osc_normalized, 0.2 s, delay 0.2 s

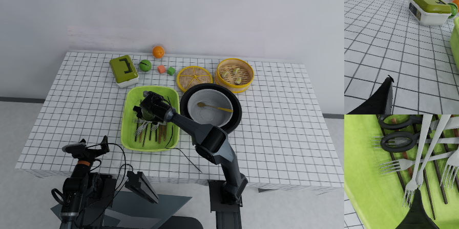R 288 77 116, 16 14 -98, -32 -93 -18, 49. L 172 308 117, 93 5 -37, 13 -97 19, 100. Camera -107 -42 908, 47 1 -88, 4 -100 1

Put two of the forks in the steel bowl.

[-0.006, 0.006, -0.016, 0.002, 0.017, -0.020, 0.05, 0.000, 0.000, 0.000, 0.000, 0.000, 0.000, -1.00]
